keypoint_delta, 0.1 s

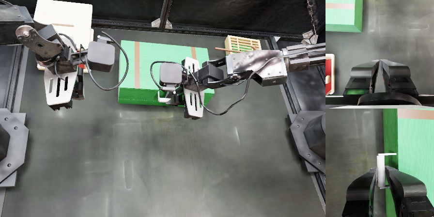R 139 622 378, -44 89 12, -6 -16 98, 12. L -77 547 322, 38 93 4, 9 0 -100, 0. Camera 700, 17 86 48, 98 -19 0

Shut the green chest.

R501502500501499512502502488 L500500500500500500500500500
